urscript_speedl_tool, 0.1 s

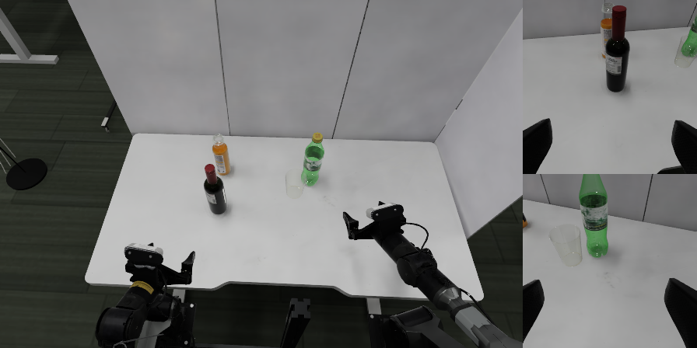R 271 813 432, -28 43 86, 95 2 30, 99. L -224 776 302, 18 52 84, 98 -1 -21, 99. Camera 1024, -1 82 57, 100 1 0

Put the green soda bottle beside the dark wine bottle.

speedl(in_tool([0.027, -0.013, 0.143, 0.05, 0.07, -0.02]), a=5) # right
rq_move(0) # right
speedl(in_tool([0.000, 0.000, 0.000, 0.00, 0.00, 0.00]), a=5) # left
rq_move(0) # left
